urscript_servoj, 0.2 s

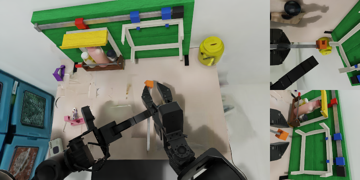R joints 42 -34 8 -146 -33 21 -15, 354 -134 235, 84 36 -42, 31 -93 -17, 35. L joints 24 20 -32 -128 75 23 23, 278 -110 195, 50 -75 -43, 0 -50 87, 10. Camera 150 -205 829, 32 21 -93, 3 -98 -21
servoj([0.7397, -0.5973, 0.1368, -2.5436, -0.5726, 0.3749, -0.2619]) # right
rq_move(172) # right
servoj([0.4107, 0.3527, -0.5667, -2.2347, 1.3046, 0.4087, 0.4069]) # left
rq_move(231) # left

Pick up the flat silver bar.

servoj([0.8014, -0.6929, 0.1909, -2.4350, -0.2923, 0.1345, -0.1828]) # right
rq_move(169) # right
rq_move(255) # left
